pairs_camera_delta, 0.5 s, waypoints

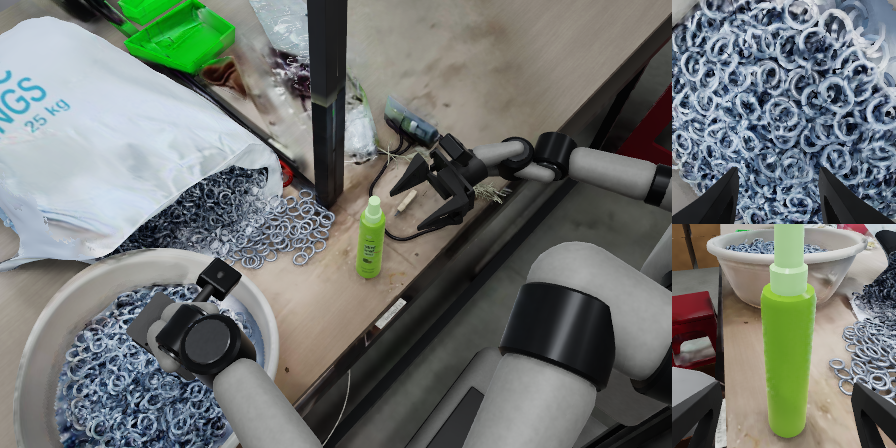R 119 -26 1048, -83 54 -12, -53 -73 44, 74. L -211 164 879, -16 31 94, 81 58 -5, 46. Camera 1019, 0 -52 -85

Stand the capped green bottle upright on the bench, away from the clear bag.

done
